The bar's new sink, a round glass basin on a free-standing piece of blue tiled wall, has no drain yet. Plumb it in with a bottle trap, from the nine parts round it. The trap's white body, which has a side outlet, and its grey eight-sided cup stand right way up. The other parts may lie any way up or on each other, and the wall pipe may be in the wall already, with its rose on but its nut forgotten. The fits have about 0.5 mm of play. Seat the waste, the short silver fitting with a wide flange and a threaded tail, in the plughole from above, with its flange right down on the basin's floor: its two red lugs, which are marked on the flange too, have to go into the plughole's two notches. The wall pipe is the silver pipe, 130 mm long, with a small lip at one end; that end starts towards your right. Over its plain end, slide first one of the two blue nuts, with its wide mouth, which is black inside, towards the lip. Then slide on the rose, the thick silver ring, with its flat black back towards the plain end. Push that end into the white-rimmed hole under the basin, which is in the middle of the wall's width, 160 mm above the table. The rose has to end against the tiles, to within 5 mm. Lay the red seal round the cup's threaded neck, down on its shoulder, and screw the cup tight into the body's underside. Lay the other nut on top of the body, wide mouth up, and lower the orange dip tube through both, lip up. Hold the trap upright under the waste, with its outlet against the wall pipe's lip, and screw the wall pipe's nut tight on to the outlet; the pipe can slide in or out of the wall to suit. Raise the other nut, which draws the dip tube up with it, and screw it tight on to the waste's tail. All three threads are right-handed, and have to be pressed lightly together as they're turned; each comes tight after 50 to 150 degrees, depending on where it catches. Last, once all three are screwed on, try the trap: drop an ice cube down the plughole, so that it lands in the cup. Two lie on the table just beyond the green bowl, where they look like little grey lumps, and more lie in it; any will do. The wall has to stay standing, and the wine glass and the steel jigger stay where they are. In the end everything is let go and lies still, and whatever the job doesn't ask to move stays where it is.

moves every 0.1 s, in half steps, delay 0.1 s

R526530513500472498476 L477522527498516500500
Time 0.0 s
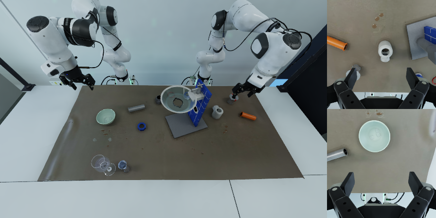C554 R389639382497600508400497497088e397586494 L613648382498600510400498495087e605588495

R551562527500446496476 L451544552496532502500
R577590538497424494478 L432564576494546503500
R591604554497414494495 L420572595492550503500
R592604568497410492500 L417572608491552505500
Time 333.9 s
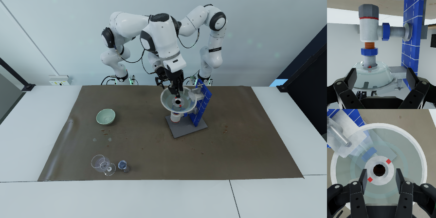C554 R521631370532594485459499409050e429604470 L512663416542514410591501542088e580589508

L506490519
L506490515
L504492514
L504492514
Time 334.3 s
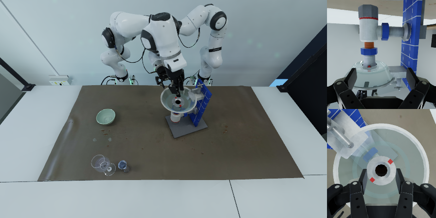C554 R522631371531594485457500410050e429604470 L513663417541515410591501542088e581589509

L501492512
L499494508
L498496502
hold
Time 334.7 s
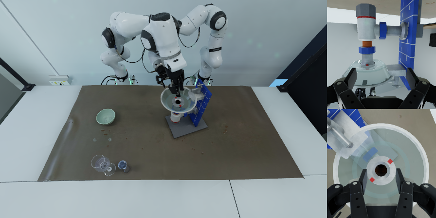C554 R522631371531594485457500410050e429604470 L513662419543514411590500543088e581589509

L498498496
L498500496
L498500496
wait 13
R457498513504516504500 L512514485489496523462
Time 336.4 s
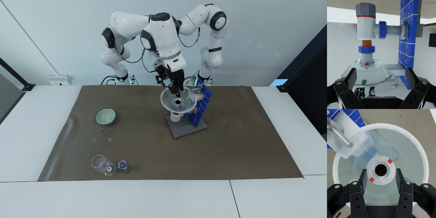C554 R522631371531594485457500410050e428603470 L513662419543514411590501544088e581589509

R416494525507530505500 L529524469475492549462
R375492538511544507500 L541534453466488570463
R347488555511552509500 L548544446460488579477
R334488565511554509500 L550544442457490581491
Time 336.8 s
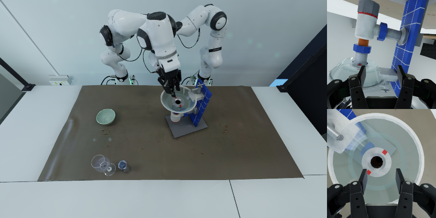C554 R514631371528595485446503416050e425600473 L517664415546515412584525548054e581589508

R331492573511556509500 L548540444455492581500
R331496575511556509500 L546538447453492582500
R333502573511556509500 L547538449453492582500
R337504568511558507500 L545538449453494582500
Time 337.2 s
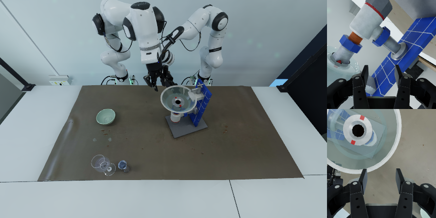C554 R492627378519597484425504433050e415591485 L526670407548515413561566545050e581589506

R340506564509558505500 L544540447453494582500
R354526544507558505500 L546540447454494579500
R364546527505556506500 L547540449454492579500
R383576501503556506500 L542536447459494569500
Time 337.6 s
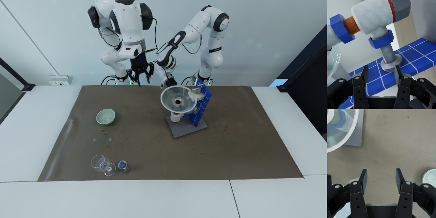C554 R471628383511598484410503457050e407587496 L534675399549514414525592529050e581590503

R397598479500556504500 L538532445466498558500
R407610462498556502500 L530526446478502539500
R411614456496556502500 L526520447486504522500
R414612451494556503500 L523516451491506511500
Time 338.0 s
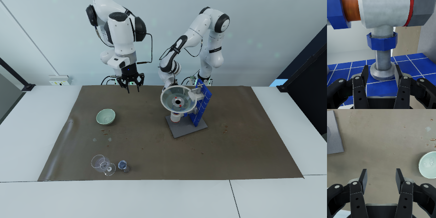C554 R456641379502599484401500483050e404586498 L540679391549514414498599515050e581590500

R416612447494556503500 L519512452495506507500
R419612445492556503500 L513512454495508507500
R419612443492556503500 L511512455497508506500
R419612441492556503500 L507512457496506504500
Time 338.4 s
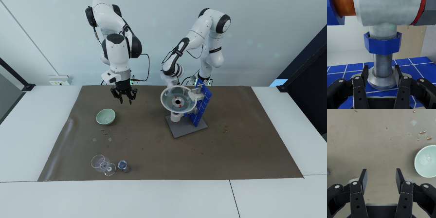C554 R444657371495598482401497511050e404587494 L545680385549514414496599514050e581591498

R419610441492556503500 L504510461496506504500
R417610441490556503500 L498510468496506504500
R419608439488556503500 L495510474496508504500
R419608441486556502500 L492508483496508504500
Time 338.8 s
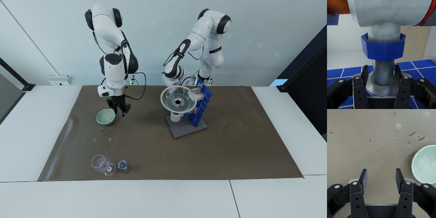C554 R432674362487598482408494538050e406589487 L548681380549514414496599514050e581591497

R419608441484556502500 L491506487496508504500
R419604443484554502500 L489506491496508504500
R421600444484552504500 L489506491496508504500
R428594448486548504500 L489506491496506504500
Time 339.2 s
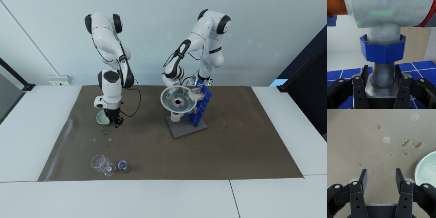C554 R421690354480596481422496562050e407593478 L548681379549514414496599514050e581591496

R434588449486546504500 L489506491496506504500
R447576456488536501500 L493506493496506504500
R457566458490528501500 L495504494
R468552467492518501500
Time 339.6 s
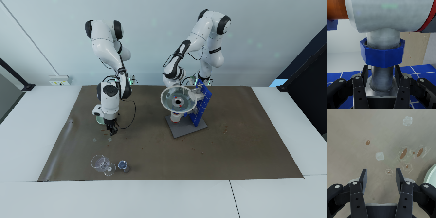C554 R412704349474595482436497577050e408598469 L546682378547514413495599513050e580591496

R477542474492510501500
R482530480492506501500
R484522484494504501500
R485510488494504501500
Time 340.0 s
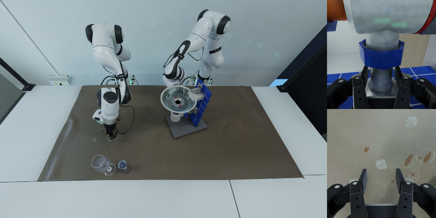C554 R410711346473595482439498579050e409601465 L546682378546514412494599513050e580592495

R487502489494504501500
R487498489494504501500
R487496489494504501500
R487496491494504501500
R487496491494504501500
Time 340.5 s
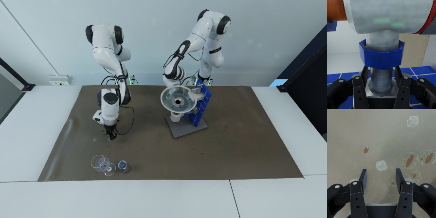C554 R410713346473595482439498580050e409601464 L546682378546514412494599513050e580592495

R489498493
R494500497
hold
R502502504
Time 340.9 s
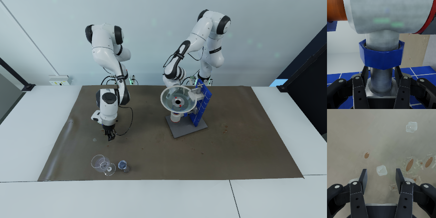C554 R408712344473594480441500580050e409601464 L546682378546514412494599513050e580592495

R504502504
R504500504
R502500504
R500500504
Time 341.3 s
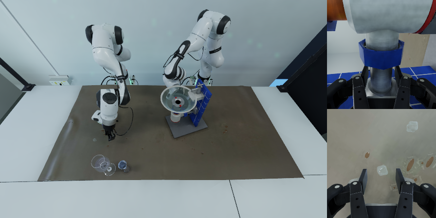C554 R408712344473594480441500581050e409602464 L546682378546514412495599513050e580592496

R498500504
hold
hold
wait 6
L504500504
